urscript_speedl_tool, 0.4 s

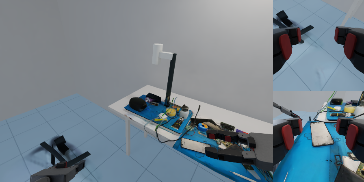R 391 542 492, -83 31 46, 49 0 87, 106. L -417 853 578, -1 66 75, 100 0 1, 106. Base. Camera 612, 1 44 90, 100 -2 0

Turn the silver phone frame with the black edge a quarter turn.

speedl(in_tool([-0.001, 0.004, 0.005, -0.01, -0.01, 0.00]), a=5) # right
rq_move(0) # right
speedl(in_tool([0.000, 0.000, 0.000, 0.00, 0.00, 0.00]), a=5) # left
rq_move(0) # left
set_base([0.001, -0.001, 0.003])
